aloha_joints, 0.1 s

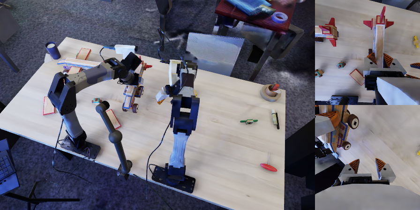R joints 10 113 99 -82 -27 -28, 330 -105 124, -17 41 -90, 57 -70 -43, 71. L joints -26 97 80 -47 -12 -32, 387 97 141, 47 0 -88, 13 -99 6, 31. Camera -246 -248 1037, 51 17 -85, 32 -95 0
[-0.455, 1.697, 1.395, -0.824, -0.215, -0.563, 0.33, 0.182, 1.972, 1.734, -1.424, -0.465, -0.497, 0.74]

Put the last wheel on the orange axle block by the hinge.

[-0.424, 1.706, 1.379, -0.732, -0.309, -0.519, 0.00, 0.182, 1.972, 1.734, -1.424, -0.465, -0.497, 0.75]
